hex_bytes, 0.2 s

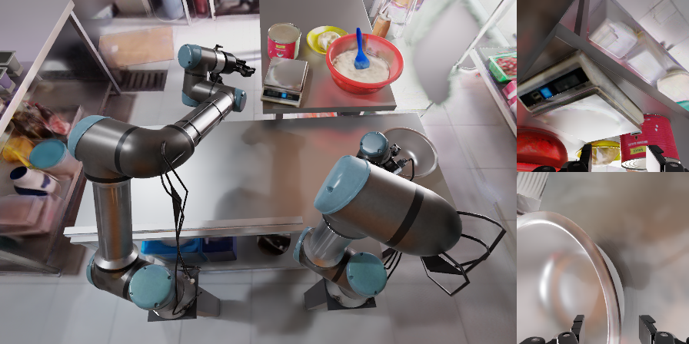R 468 953 551, 46 85 27, -74 53 -42, 53. L -55 793 912, 58 61 54, -68 0 73, 53. Camera 1056, -2 88 48, 100 2 0

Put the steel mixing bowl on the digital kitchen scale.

7FE80483980080080067080080080080080080065C
